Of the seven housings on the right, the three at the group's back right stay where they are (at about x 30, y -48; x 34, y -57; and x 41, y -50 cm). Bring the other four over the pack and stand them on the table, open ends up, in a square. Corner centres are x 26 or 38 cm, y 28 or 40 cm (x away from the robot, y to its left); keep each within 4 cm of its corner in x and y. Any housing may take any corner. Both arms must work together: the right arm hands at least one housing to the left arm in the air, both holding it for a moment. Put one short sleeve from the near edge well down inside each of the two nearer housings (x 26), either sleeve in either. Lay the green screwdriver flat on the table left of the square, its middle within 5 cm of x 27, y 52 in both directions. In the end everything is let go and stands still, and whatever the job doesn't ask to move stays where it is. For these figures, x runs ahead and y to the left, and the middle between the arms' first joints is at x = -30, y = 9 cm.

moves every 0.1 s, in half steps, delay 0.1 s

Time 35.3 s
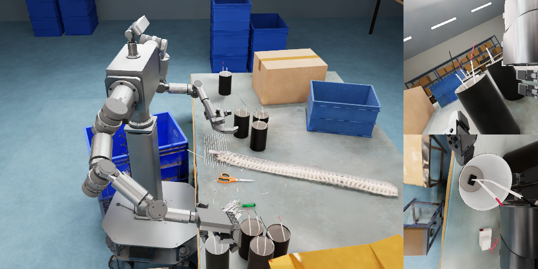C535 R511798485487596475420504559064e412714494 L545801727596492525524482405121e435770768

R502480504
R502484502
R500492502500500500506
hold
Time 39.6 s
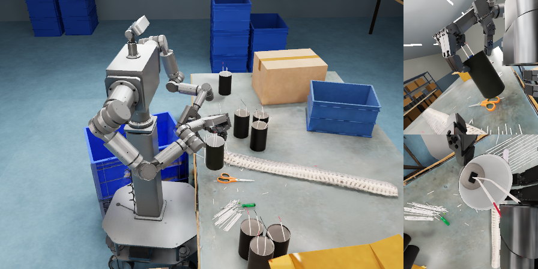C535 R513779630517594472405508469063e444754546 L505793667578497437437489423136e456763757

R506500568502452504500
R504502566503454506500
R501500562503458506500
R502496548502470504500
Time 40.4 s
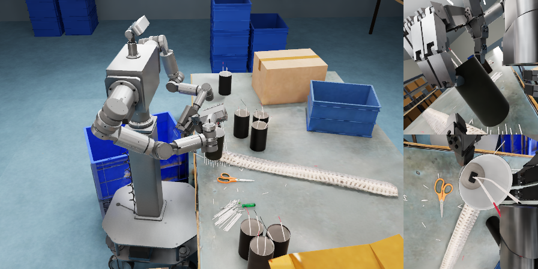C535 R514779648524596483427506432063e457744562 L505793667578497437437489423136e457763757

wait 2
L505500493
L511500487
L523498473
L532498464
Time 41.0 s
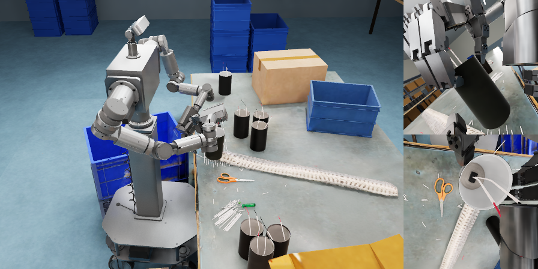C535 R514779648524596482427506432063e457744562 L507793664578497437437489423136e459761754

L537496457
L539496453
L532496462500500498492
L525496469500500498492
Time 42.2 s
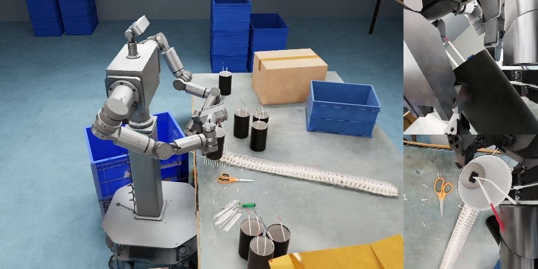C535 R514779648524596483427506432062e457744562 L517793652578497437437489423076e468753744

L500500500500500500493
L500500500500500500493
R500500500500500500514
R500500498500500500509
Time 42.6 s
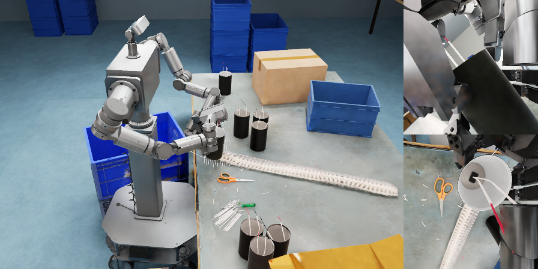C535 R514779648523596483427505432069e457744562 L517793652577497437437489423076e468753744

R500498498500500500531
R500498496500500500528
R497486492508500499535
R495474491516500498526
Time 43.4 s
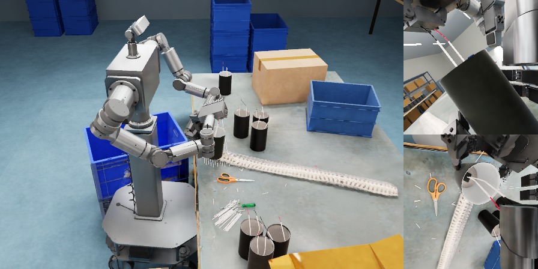C535 R515768643524597505421522442126e448752557 L518792654581496441441489420073e466755746

R541520435524554515500e422552473 L563494575496454498495
R546530432522560518500e420546487 L579492593496444498504
R546534430520560518500 L575498592494446499500
R546532432520560518500 L568502585494450499500
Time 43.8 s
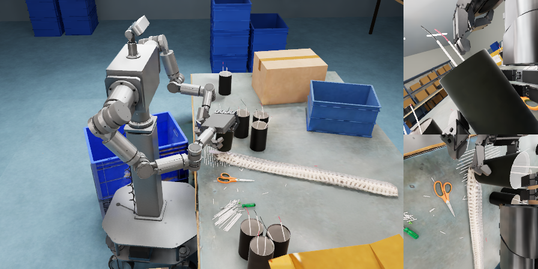C535 R526774627516598512403518486126e433762554 L534791672597494476475486404073e456762752

R544538424512556521500 L561518577496458498500
R541546419507552525500 L554536568498466498500
R537556405496546531500 L550546563498470500500
R530552408488534532500 L545552557498474500500
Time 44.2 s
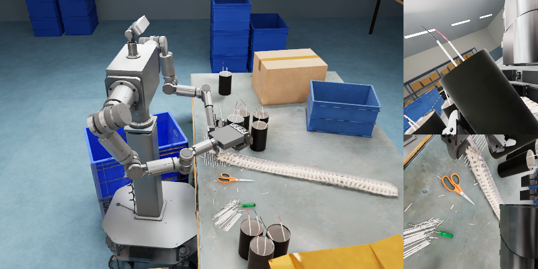C535 R534785610500599515404496527126e428763551 L547797687600491504503484401073e450765753

R518540429484520518500 L524532531498486500500
R519544421484522520500 L519530526498488502500
R525558400484532532500 L535538540498482498500
R526568390480534537500 L530534537498484500500
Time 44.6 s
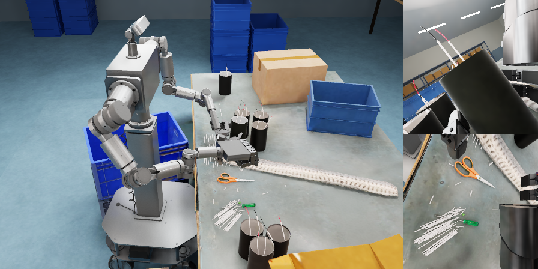C535 R539795592483598505414483547126e439752532 L554804696598491517515482403073e449765752

R530562394484534534500 L517526526498488502500
R523562425489524525500 L509510511500494500500
R517560452492516515500 L502502504
R506546481497508506500
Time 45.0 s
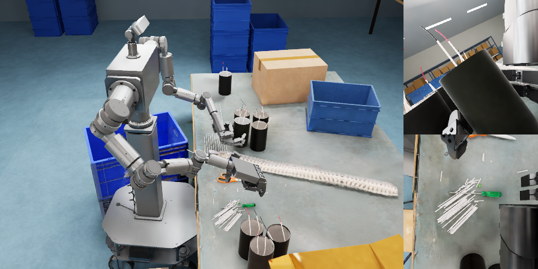C535 R544809574464593500429472565126e447744531 L556808699597492523521482404073e449765752

R502530496
R498514502e502498504
Re506494497
hold
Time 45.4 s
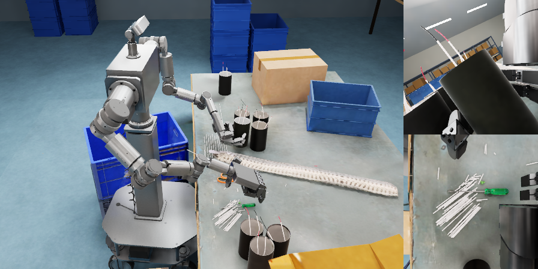C535 R544814575463593501430471565126e448745533 L556808699597492523521482404073e449765752

hold
hold
hold
hold
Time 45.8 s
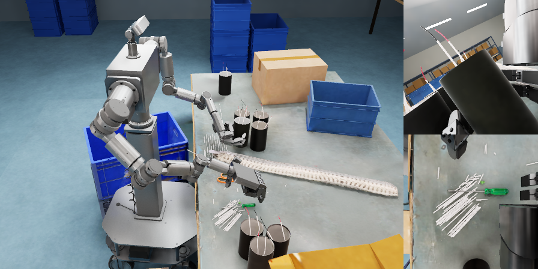C535 R544813574463593501430471565126e448745533 L556808699597492523521482404073e449765752

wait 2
R502508500500498500500 L500504500
R502518498 L500510500
R501530494498496502500 L500516500500500500506
R501540494498494502500 L500520500
R495532495 L500518500500500500514
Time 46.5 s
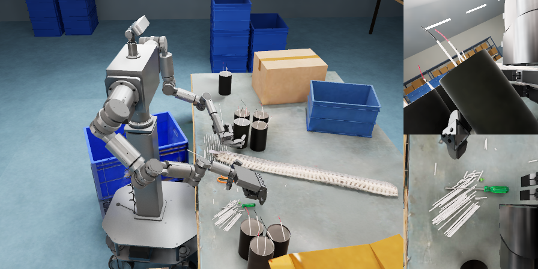C535 R545819573463593499428472563126e448747535 L556811699597492522520482404074e450765751

R487524495500498500500 L500512502498500500510
R481512496 L498504504498500500524
R475504495 L498500504500498502521
R474500501 L486492500500500502522
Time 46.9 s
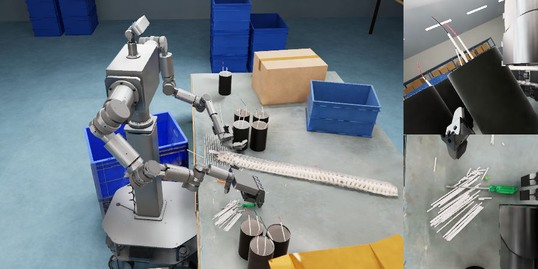C535 R542821573464593499427472562126e445749534 L556812699597492522520481404106e448765751

R473500497 L473482497500500500515
R471500497 L453474493
R471502495 L436466489
R478498499 L428468486502506504495
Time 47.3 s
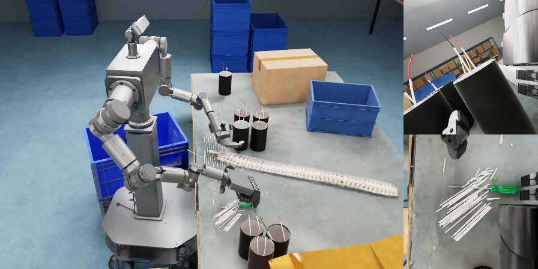C535 R536821572464593499427472562127e441749530 L547805698597492523521481404121e442767753

R486492500 L428470484505512507495
R498478498500502498500 L421476481510526519485
R506466497 L417482479516538530486
R521476493492516487473 L417484477518546534481
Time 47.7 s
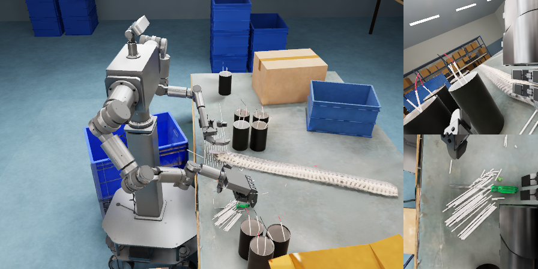C535 R534818572463593499428472563127e440750530 L529801693600507504505490401105e440768758

R533492490485532474473 L419486477520550534484
R537508490482540468464 L417502479518546532479
R539522491482544466471 L409520482518544532483
R530520497485532476480 L398546486516540530476
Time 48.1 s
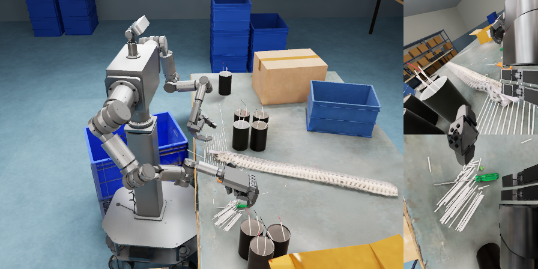C535 R543818567486599495447497585070e440754540 L509802689590534472470501405072e453765760

R518512500490518485489 L396564488515536528481
R509504505497508492500 L394570492515536528477
L394570490513534529482
L419568493510524521487
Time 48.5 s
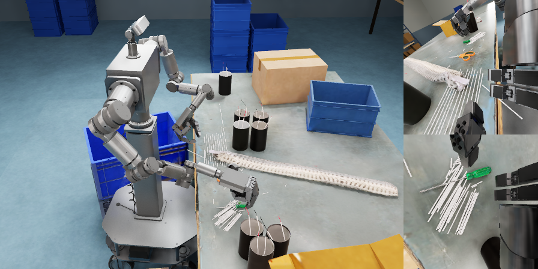C535 R545820568492599492454503589059e442755551 L486817687570556455445502417035e457763757

L445562496508518513491
L472544499505510507500
L494526499
L500514500
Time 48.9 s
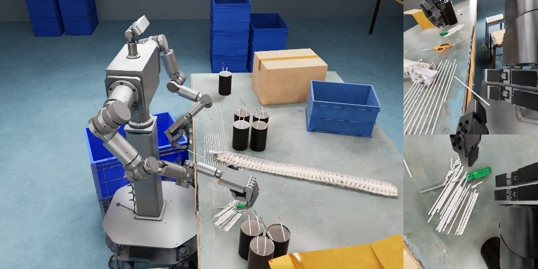C535 R545820568492599492454503589059e442755551 L479827686562562451437501422027e458762754

hold
hold
hold
L498506498
L495512495
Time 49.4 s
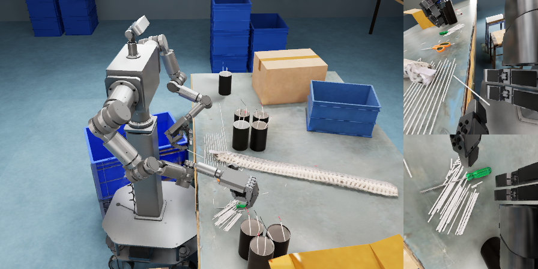C535 R545820568492599492454503589059e442755551 L479828686562562451438501422027e458761754

L493520493
L493528493
L496526496
L498522498
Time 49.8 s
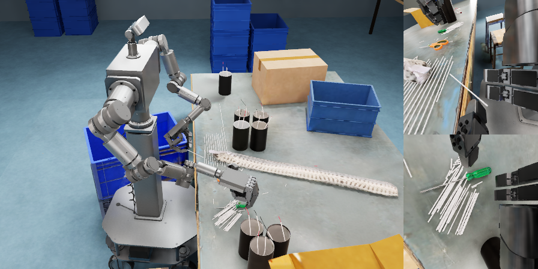C535 R545820568492599492454503589059e442755551 L477833685562562451438501422027e458761752

L500516500500498500495
L500508500500498500495
L500504500500500500486
L500502500500500502487
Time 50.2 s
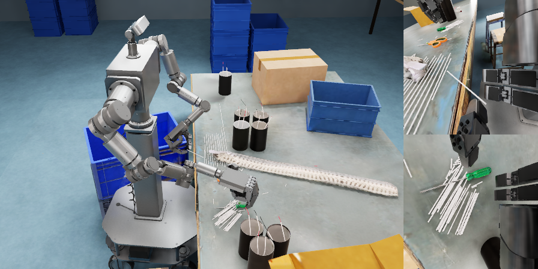C535 R545820568492599492454503589059e442755551 L477836685562562452438501422010e458761752

hold
hold
hold
hold
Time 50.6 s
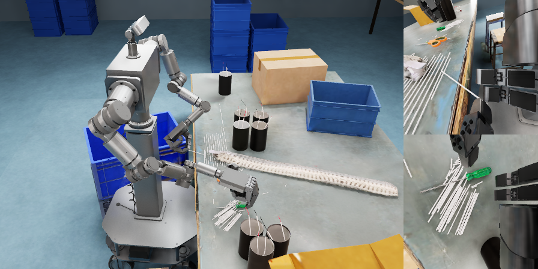C535 R545820568492599492454503589059e442755551 L478836685562562452438500421008e459761752

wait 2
L500492500
L498486500
L500468500
L500450502
L500458500
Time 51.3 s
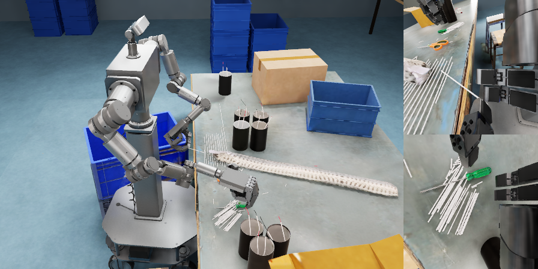C535 R545820568492599492454503589059e442755551 L478828684562562452438500421008e458761752

L500472500
L500486500
hold
hold
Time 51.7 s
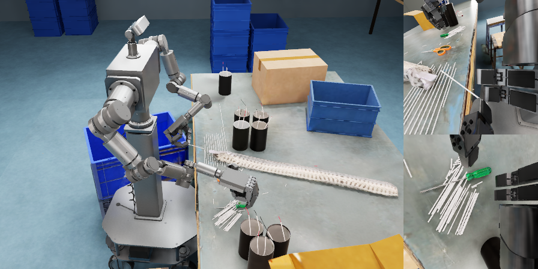C535 R545820568492599492454503589059e442755550 L478825684562562451438500421008e457762753

hold
R494494503503492506512 L508486503498498502500
R489490507508484513512 L515470504496494504500
R480482514515470524534 L542442515492486515500
R471476513518460534531 L569420524489478523500
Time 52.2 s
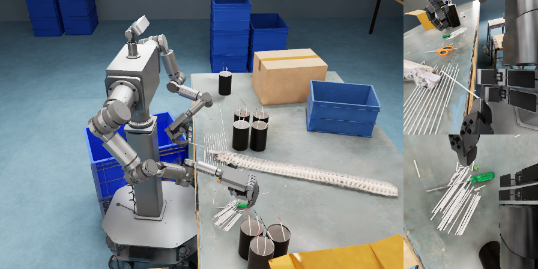C535 R541819571481598495442492581093e442754542 L481818686560564452442494419008e461760754

R476482515518464530532 L588408528485472528500
R479492512517468524523 L594404531483468530500
R490516503510482513507 L596406533483468530500
R498536496502496504500 L594406533484468532500
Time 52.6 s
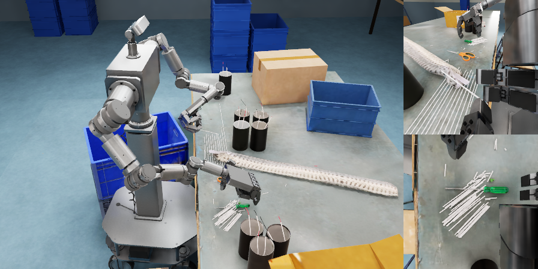C535 R538817573465593500429473565126e441750532 L501798693555572458466473410008e474752756

R492532499 L594404533484468532500
R488518499 L598400533483468530500
R480510498 L594404531484468532500
R473504497 L596400533482466532500
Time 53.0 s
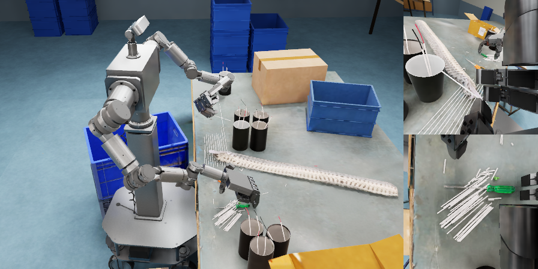C535 R535822573464593500428472564126e439751532 L520777700544580460498457410008e488737760

R474500501 L585416524482464534500
R476500499 L572434512482462536500
R482492498 L558462497480456539500
R490484497 L547486487481452541500
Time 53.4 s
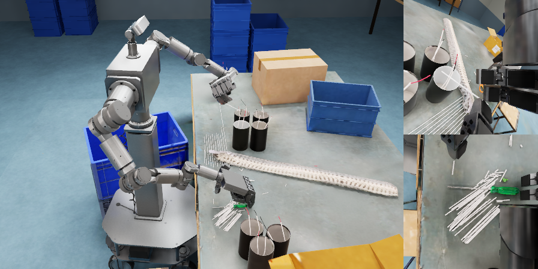C535 R530821573464593499428473564126e436752530 L537763702534585460537449422008e496721768

R504474500500506498493 L532500484485452542500e515422541
R514466496497512494493 L526500485485452544500
R523482493490526483473 L534496484483450544500
R531502490483540474475 L536494482483450542500
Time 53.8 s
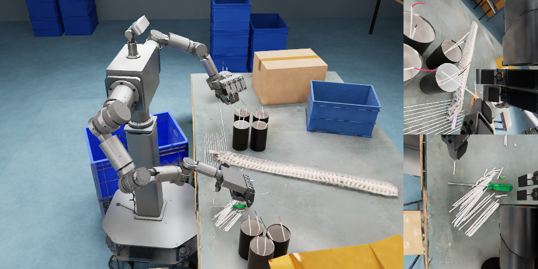C535 R534815570471596500435480573102e437753533 L545763699520589460577460450008e498711774

R531514488481546472468 L536494480483452540500
R531520492483546472474 L534494480483452542500
R524516495486534480484 L532496480483454542500
R514510498490522487491 L532496480483454540500e501496510
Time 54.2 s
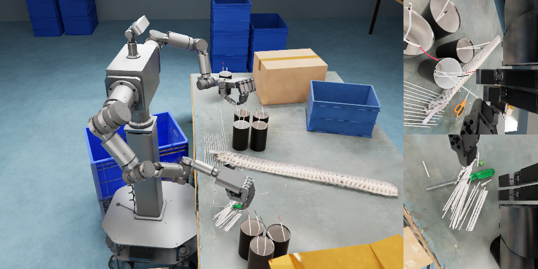C535 R539820567488599494461501592063e439757549 L554763696508589455598485488008e499706776

R506504503495510493500 L522496483487466528500e500504516
R502500504 L513494490490480517500
L505498495495490509500
hold
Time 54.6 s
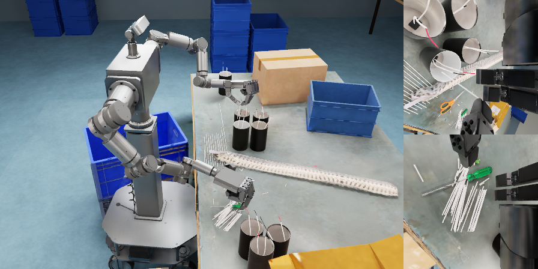C535 R540820568491599492465504594060e440757556 L558762694504586450600499507008e499706777

hold
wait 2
R502508500 L500512500
R502516500500498502500 L500526498
R504530502 L502550496
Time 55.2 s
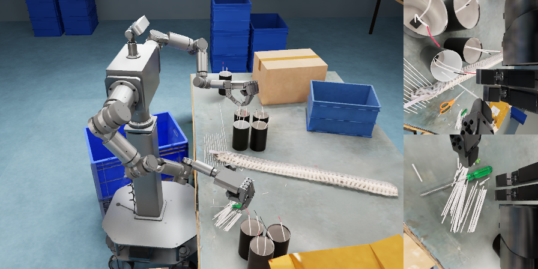C535 R540822568491599492464504593060e441757558 L557765693504587450600500507008e499709776

R506540499 L501570494
R504538496498498500500 L502578496e488572485
R502534500 L499582494e482576480
R502522498500500500487 L500574496
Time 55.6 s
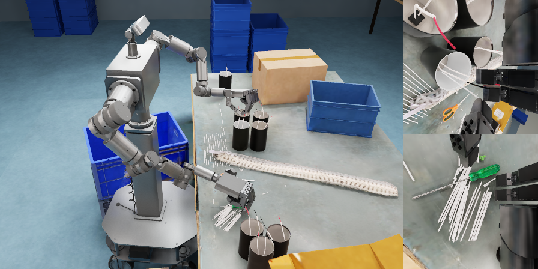C535 R542830568491599493463504593060e442756564 L558781692504586450600499507008e496722772

R502510498500500500487 L500568496
R502508498500500500482 L500554498
R502506496498500500486 L498540498
R500504498498500500485 L498522500500500502505
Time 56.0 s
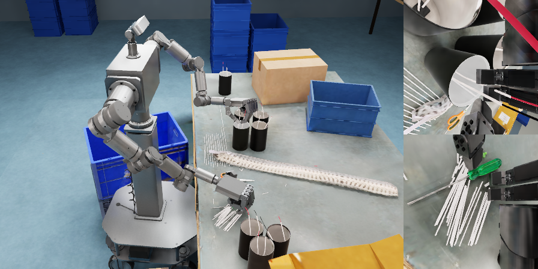C535 R543832567492599493463504593033e442755569 L558792692504586450600499507008e493732767

R500502498500500500488 L500508500500500500505
R500500498500500500487e499502494 L500500500500500500507
R500500500500500500491 L500498500500500500505
R500486500 L500492500
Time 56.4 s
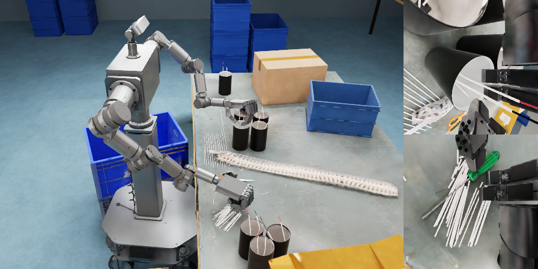C535 R543832568492599493463504593013e441755568 L558793691503586450600500506020e493733767

R500472500 L500488500
R487464512502492500500 L494470499502502500504
R472460519502484500500 L490454501
R450470536502472500500 L454466501516510498517
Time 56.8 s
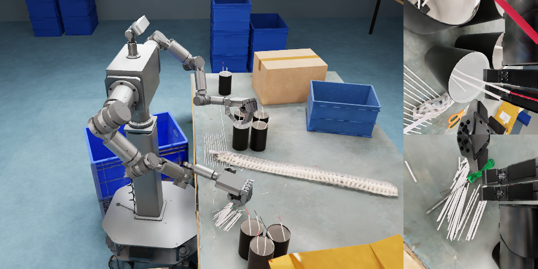C535 R540824571492599492456504590014e439757555 L556787691503587451600500505024e495727769

R432478554502460500500 L417486500528516497515
R414482558502454500500 L389504501536522494527
R409480565502452500500 L371516497540526493522
R415486552498456502500 L372528493544530495530
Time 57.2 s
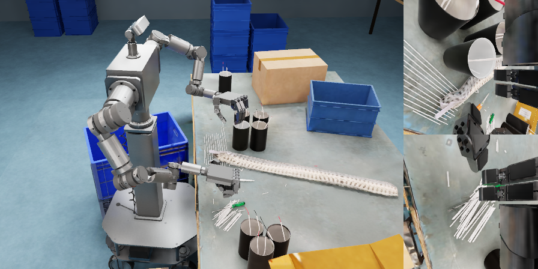C535 R523819583496600491430504571014e430758537 L534787690502597475599495489063e498714772

R423486551498460502500 L376540488550532494523
R442488539500470500500 L402554487551532492527
R461494525500480500500 L417564479551534492520e504482451
R479498510500490500500 L427568476553536490526e501492441
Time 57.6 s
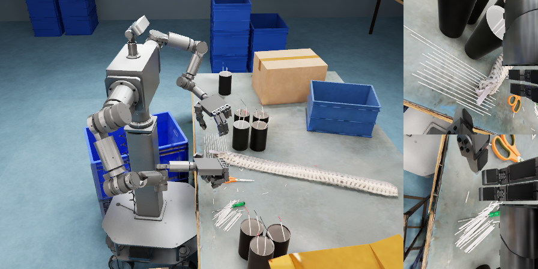C535 R511816592498599489415504552014e425756527 L512800689508598516593498464107e499707764

R492500503 L428568472551534492520
L447562478538524494514
L462560484524518495508
L479544492512510499500e494534487
